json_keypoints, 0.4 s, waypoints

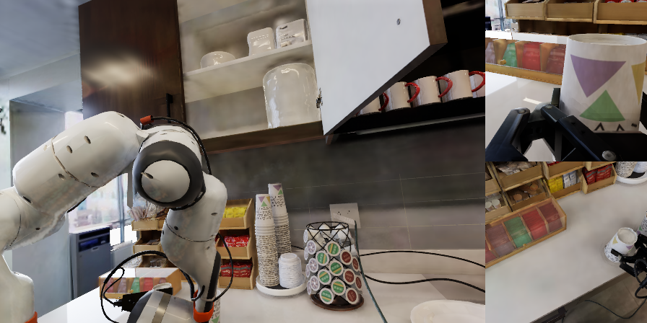R 396 199 82, 60 80 -5, 80 -60 -1, 73. Camera 12 -614 469, 71 69 8, 70 -71 -10
{"arm": {"points": [324.4, 102.4, 87.8, 358.7, 226.3, 82.8, 433.3, 170.7, 81.5]}}

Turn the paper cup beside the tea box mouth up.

{"arm": {"points": [318.8, 93.4, 105.4, 353.2, 217.2, 101.3, 427.2, 162.2, 100.8]}}
